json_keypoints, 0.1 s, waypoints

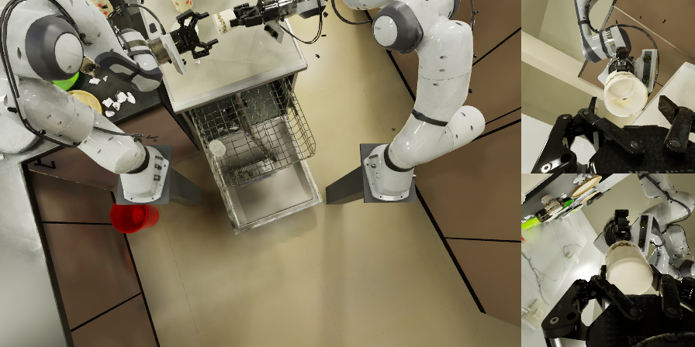R 447 126 240, -37 93 9, -79 -36 50, 62. L 421 179 238, 43 -90 0, -46 -22 -86, 88. Camera -254 28 1129, 18 -1 -98, -1 -100 0
{"right": {"points": [490.8, 15.0, 228.7, 479.4, 140.9, 219.2, 414.5, 111.4, 259.9]}, "left": {"points": [368.9, 287.4, 238.2, 396.2, 167.6, 191.3, 445.4, 190.8, 284.3]}}

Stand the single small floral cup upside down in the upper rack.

{"right": {"points": [481.4, -4.6, 218.5, 453.5, 114.0, 219.0, 420.2, 98.5, 240.1]}, "left": {"points": [359.5, 317.6, 238.1, 386.6, 197.8, 191.2, 435.5, 220.7, 284.3]}}
